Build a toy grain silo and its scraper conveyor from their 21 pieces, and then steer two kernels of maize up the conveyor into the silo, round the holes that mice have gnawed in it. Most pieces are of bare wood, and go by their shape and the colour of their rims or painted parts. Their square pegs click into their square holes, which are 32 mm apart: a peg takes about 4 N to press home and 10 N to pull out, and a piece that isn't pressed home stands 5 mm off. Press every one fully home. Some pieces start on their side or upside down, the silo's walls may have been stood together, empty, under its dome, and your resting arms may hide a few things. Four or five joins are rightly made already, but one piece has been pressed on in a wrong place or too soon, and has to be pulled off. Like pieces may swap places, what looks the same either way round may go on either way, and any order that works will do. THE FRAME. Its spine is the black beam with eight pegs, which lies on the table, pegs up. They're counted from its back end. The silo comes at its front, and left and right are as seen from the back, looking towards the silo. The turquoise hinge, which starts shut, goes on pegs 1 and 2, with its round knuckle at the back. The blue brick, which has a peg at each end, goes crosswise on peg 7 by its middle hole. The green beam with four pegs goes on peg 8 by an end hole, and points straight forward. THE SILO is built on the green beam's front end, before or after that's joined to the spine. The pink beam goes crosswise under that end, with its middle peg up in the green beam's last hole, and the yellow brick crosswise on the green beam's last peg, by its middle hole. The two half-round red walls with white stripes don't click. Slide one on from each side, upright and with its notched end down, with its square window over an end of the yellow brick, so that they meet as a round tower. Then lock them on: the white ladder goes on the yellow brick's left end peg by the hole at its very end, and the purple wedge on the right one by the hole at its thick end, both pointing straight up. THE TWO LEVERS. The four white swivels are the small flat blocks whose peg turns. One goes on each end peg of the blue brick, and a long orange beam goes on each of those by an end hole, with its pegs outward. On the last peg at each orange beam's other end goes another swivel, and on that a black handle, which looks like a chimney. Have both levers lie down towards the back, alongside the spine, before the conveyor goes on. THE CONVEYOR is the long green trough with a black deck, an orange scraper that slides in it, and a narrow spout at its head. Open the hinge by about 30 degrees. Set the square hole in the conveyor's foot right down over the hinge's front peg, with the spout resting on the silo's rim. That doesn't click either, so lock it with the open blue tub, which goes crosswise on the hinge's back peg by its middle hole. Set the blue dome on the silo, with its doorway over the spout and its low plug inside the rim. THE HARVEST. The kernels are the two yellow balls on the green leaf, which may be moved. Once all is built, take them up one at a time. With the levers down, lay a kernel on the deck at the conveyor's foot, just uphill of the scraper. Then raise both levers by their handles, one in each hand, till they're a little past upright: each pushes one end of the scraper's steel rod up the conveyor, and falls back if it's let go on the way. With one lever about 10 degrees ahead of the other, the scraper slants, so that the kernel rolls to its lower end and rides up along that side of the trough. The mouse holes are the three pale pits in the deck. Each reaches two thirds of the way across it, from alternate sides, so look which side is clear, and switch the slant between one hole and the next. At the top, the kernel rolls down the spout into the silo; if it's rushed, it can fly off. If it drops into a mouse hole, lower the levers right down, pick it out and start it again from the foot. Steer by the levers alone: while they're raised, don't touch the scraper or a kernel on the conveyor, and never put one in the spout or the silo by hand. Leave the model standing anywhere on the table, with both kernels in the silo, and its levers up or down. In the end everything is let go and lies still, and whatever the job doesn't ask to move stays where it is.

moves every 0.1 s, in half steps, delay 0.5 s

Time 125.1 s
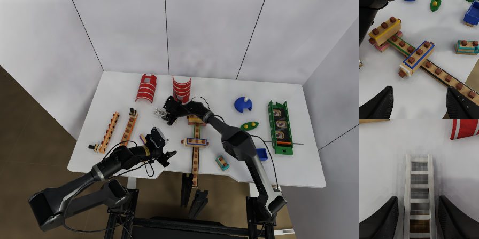C560 R486742397434570527535497594031 L496704335565564542556498417054

R504464498
R498434472498484498490
R490406445498466496490
R481430403500438498490
R475468371504418500490
R478514393504432502490
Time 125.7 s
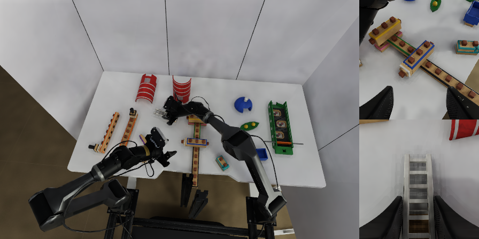C560 R486742397434570527536497593031 L496704335565564542556498417054

R485544425500454502490
R493534462498478502490
R499518484498490502490
R499504492
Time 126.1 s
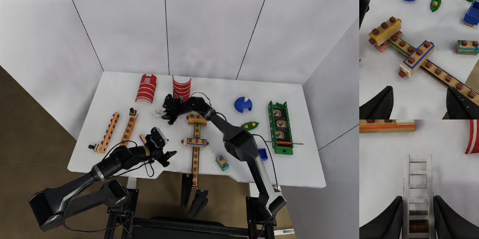C560 R484733384430571507506497600031 L496704335565564542556498417054

R500498496
R500498496
R500498496
hold
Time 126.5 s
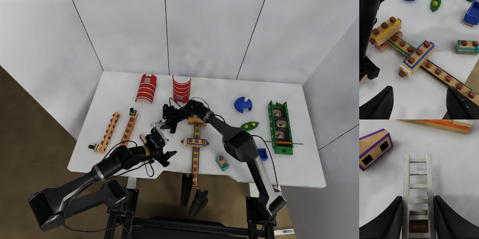C560 R483738378430571497493497600031 L496704335565564542556498417054

hold
hold
hold
R500512500
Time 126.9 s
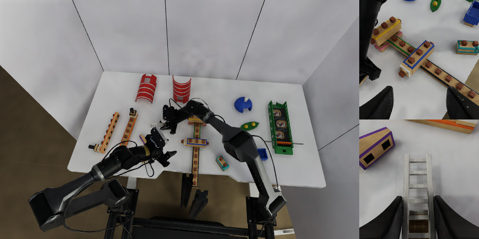C560 R482738378429570497492497600031 L496704335565564542556498417054

R500526500
R498530500
R498532502
R498520506500502500525
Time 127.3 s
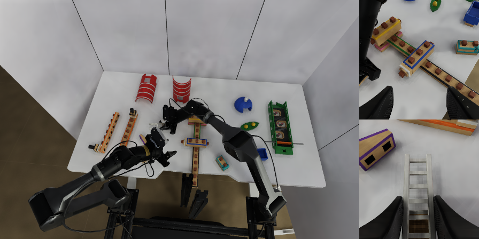C560 R482738378429570497492497600031 L496704335565564542556498417054

R498510506502502500525
R498504506502502500521
R498502506
R500502506
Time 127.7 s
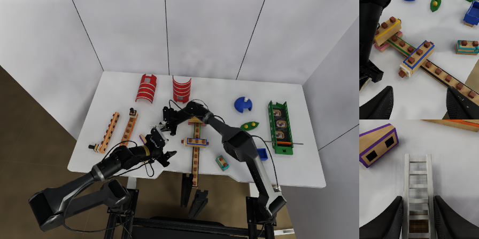C560 R482741376429570495491498600031 L496704335565564542556498417054

R501502508
R500502506
R500502504
hold
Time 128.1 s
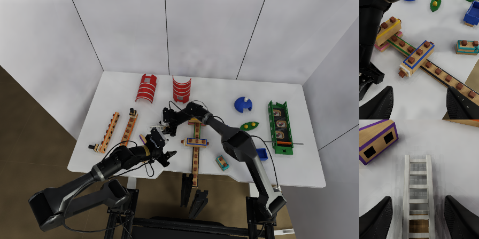C560 R482742376429570494491498600054 L496704335565564542556498417054

R514488503
R530474502
R557454488496498498500
R581432478492494499500
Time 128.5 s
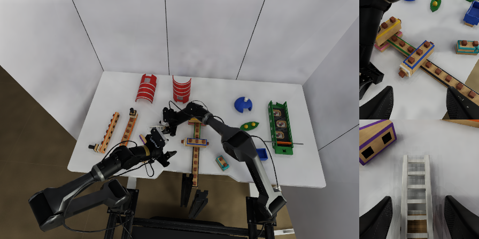C560 R482742377429570495491498600054 L496704335565564542556498417054

R598442435476492496500
R605462394462488495500
R623454417472502496500 L504496526500490502540
R638436460490514501500 L506492554500480504540
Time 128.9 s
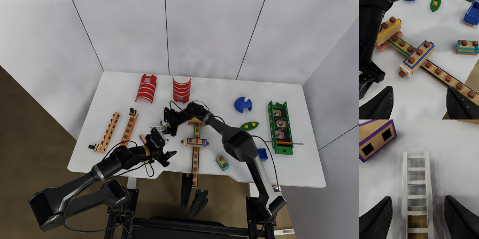C560 R486741377430571496492498600054 L496704335565564542556498417054

R647412510514528503500 L512480607502462506531
R651404536530534504500 L516474649504450506511
R651408538544538499500 L518474677506444504500
R653412531552538496500 L517476687510442501500
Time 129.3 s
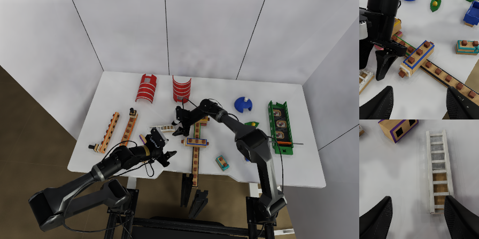C560 R503734366432572484491513599054 L495703335564563543557498418068

R606418501556530496500 L519486689514446499500
R560422472556520498500 L519490689516450495500
R504392476533522514500 L521502687517456491500
R471356490508528532500 L521510687519458489500
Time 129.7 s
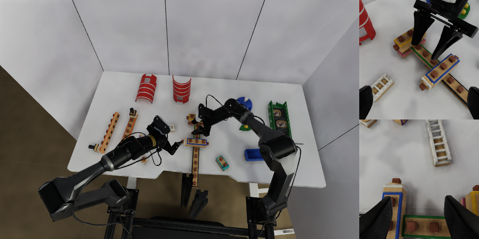C560 R530718370431572509511499599054 L498701359547565559578501437099

R470326504487536543500 L521524681519464489500
R480312505479540548500 L518534675519470489500
R502312494473540548500 L516536639515480491500
R513318483469538548500 L511534605512488493500
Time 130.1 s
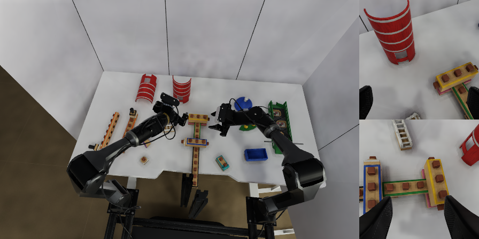C560 R541706368434567535523473594054 L501700386531561573591503459099

R532326474465542551500 L508520558506494498500
R548330469463544551500 L506506528
R547432489472526528500 L505498512
R539532511482506503500 L503496508
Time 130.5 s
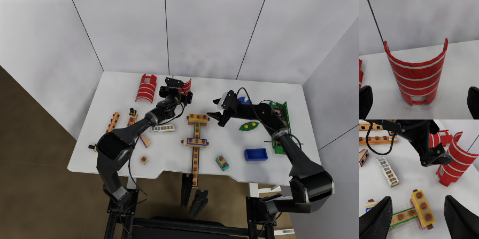C560 R537678370429552547549489587054 L503706414519552583598500478099

R520624523497484480500 L502500506
R504666524504472472500 L502502504
R497672516510468471500 L500502504
R499658510516470473500
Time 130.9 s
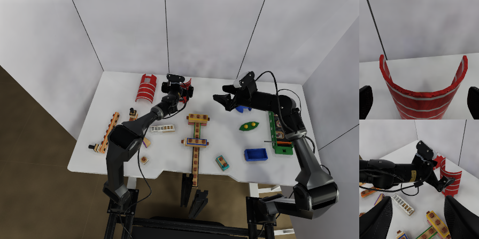C560 R543652368428542556567519572054 L504709421518550585598499480099

R502626504516476477500
R504602500515480481500
R504558500509488489500
R502528500506494496500
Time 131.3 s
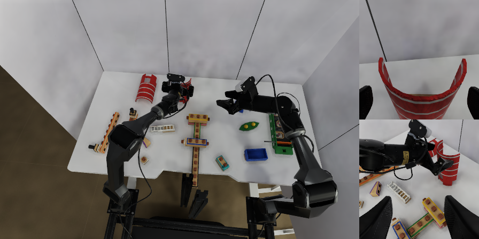C560 R545678371428552545558510581054 L505709421518550585598499480099

R500506502
hold
hold
hold
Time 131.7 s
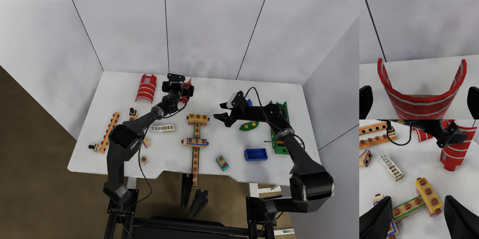C560 R546693370428556541549499587054 L505709422518550585598499480099

L505508514
L508514528
L508520535
L505522538
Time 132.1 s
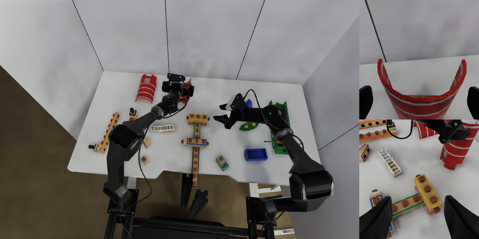C560 R546694370428556542549498587054 L505709422518549585598499480099

L502520532
L504516526500500498500
L503508516
L503504508
hold
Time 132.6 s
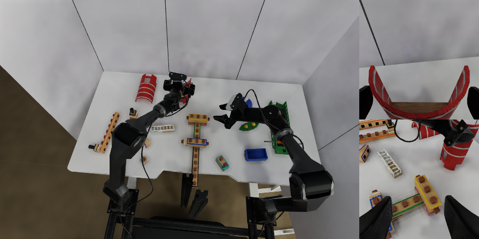C560 R546694371428556542549498587054 L506711427517549585598501480099

hold
hold
hold
L502498500500502496460
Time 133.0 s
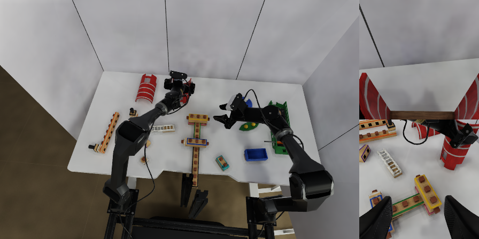C560 R546694371428556542549498587054 L506714430516549585598501480099

L500498500500502498460
L500500500500500498460
L500500498500500498460
L500500498500500500460
L500482498
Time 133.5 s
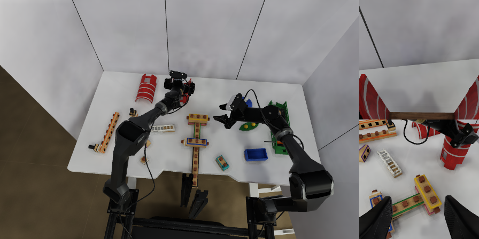C560 R546694371428556542549498587054 L506714430517549585598501480094

L500464498
L494430498498498502490
L484398499498496502490
L465402488487500515490
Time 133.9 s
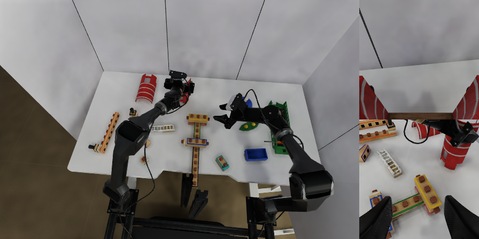C560 R546694371428556542549498587054 L506714430518549585598500480094

L448422476474506526490
L460470451458530533490
L479506427446548534490
L513528403448576526490
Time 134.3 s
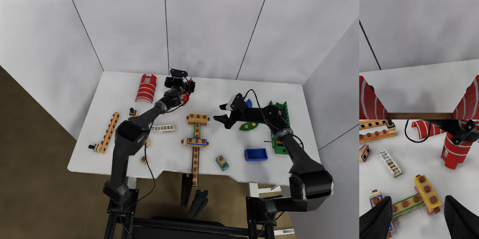C560 R546694371428556542549498587054 L506706430517551584598502479094

L538536389449594516490
L564532377462612501490
L575526372471620486490
L577518374488620469490
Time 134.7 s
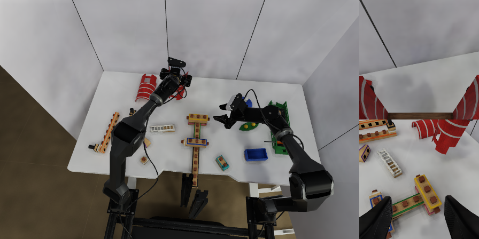C560 R546694371428556542549498587054 L500701424518571568592512463094

L576510378497618454490
L567504397510602441490
L558494414519586430490
L542506441520556440490
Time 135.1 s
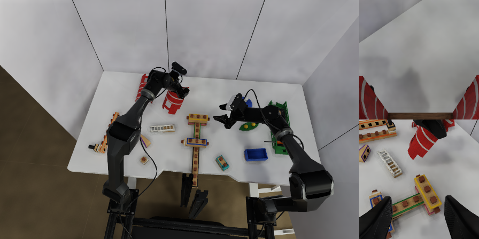C560 R546694371428556542549498587054 L508708406547583530556498417094

L528516464517534453490
L517512479508518473490
L509504487503510484490
L507496491497506492490
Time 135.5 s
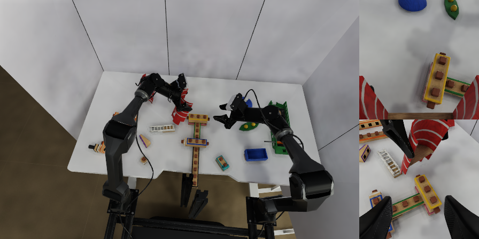C560 R546694371428556542549498587054 L516709393575566502508493401094

L505494490496504494490
L505494490496504494490
L505494490496504494490
L505494492496502494490
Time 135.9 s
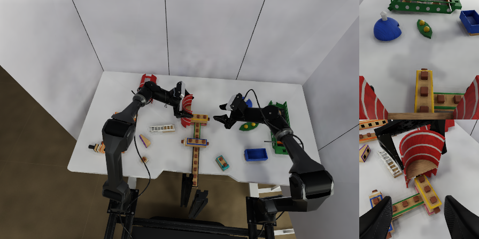C560 R546694371428556542549498587054 L519712390585552496494502400094

L504498494
hold
hold
hold
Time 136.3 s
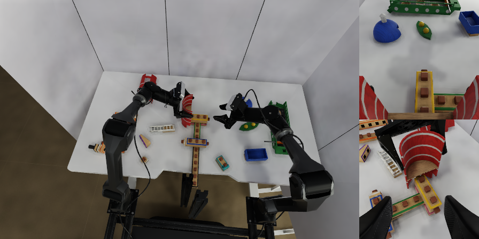C560 R546694371428556542549498587054 L519712389586551494493501400094

hold
hold
L502502500
L506506500502502500490
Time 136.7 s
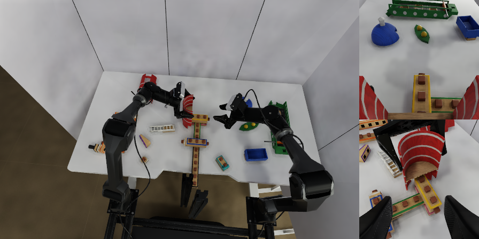C560 R546694371428556542549498587054 L520712388587549494493500400094

L510510499
L512510499
L512508499
L508504499
L514502501
L520500501
L526500502
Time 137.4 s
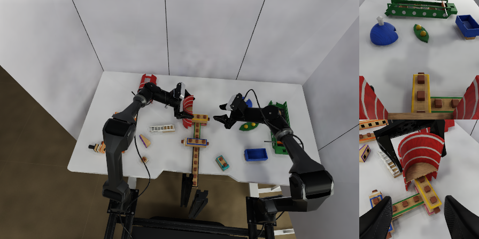C560 R546694371428556542549498587054 L520713388587549493492500400094

L528498504
L521498507
L513498507
L507498508
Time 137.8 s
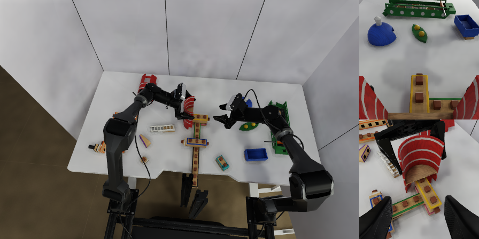C560 R546694371428556542549498587054 L522714387587549492491500400094

L507498510
L507498510
L507498508
L504498506
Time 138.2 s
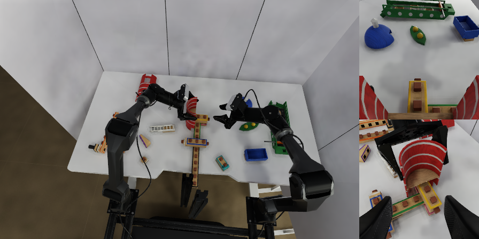C560 R546694371428556542549498587054 L524714387587549491490500400094

L502498504
L500498504
hold
hold
hold
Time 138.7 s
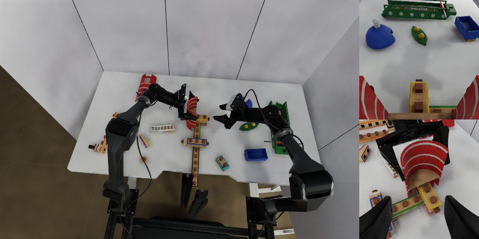C560 R546694371428556542549498587054 L525714387587549493491500400094

hold
L504500500
L508500499
L510500497
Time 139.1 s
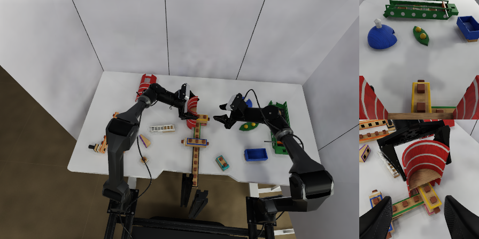C560 R546694371428556542549498587054 L525713388587549493492501400094

L510500497
L512500499
L514500499
L510500499
L506500500
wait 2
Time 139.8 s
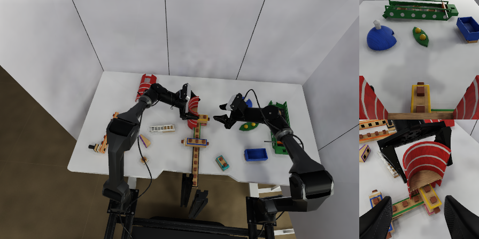C560 R546694371428556542549498587054 L527713388587549493492501400094

hold
L500500500500500500514
L500500500500500500506
L500500500500500500506
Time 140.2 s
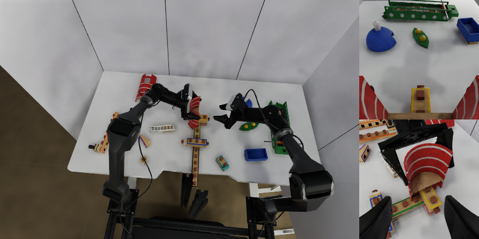C560 R546694371428556542549498587054 L528713388587549493492501400094

hold
hold
hold
L482492501
L466482502
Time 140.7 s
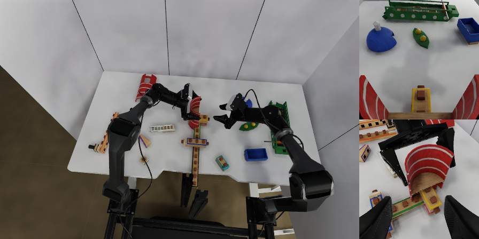C560 R546694371428556542549498587054 L528713388587549493492501400099

L434478501493492509500
L410474496485486517500
L380494498469464538500
L362518500456442555500
L345536519452420561500
L338542537456408561500
L340538569470402554500
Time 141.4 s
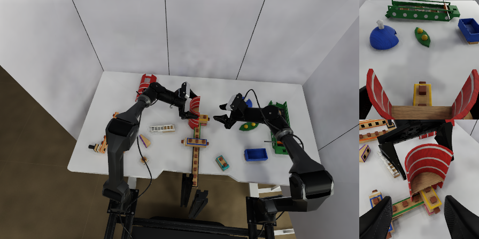C560 R546694371428556542549498587054 L521711389586552496496498400099

L342534589477400548500
L355530612491406539500
L369532627498414532500
L379546635502422526500
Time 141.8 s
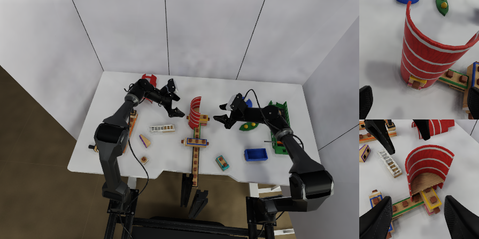C560 R546694371428556542549498587054 L497714392562578509542477412099

L385552636504426524500
L393558630509432519500
L398562623511438517500
L422558596511456513500
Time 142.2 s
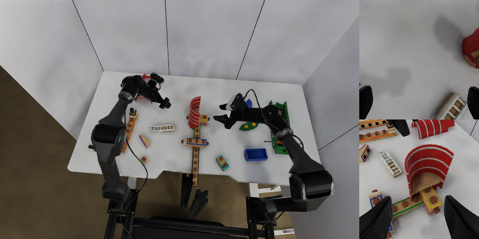C560 R546694371428556542549498587054 L478718406537589526580484442099

L445554570509472509500
L469532538506486506500
L479510521506494504500
L485496511504498504500
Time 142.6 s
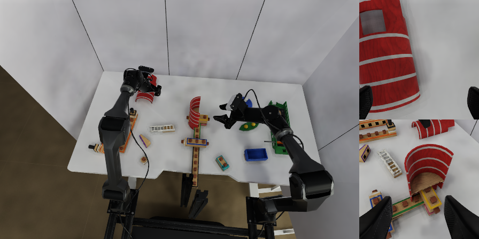C560 R546694371428556542549498587054 L461730429512591539598496480099

L485492509504500506500
L485494509504500506500
L484496505
L486498505
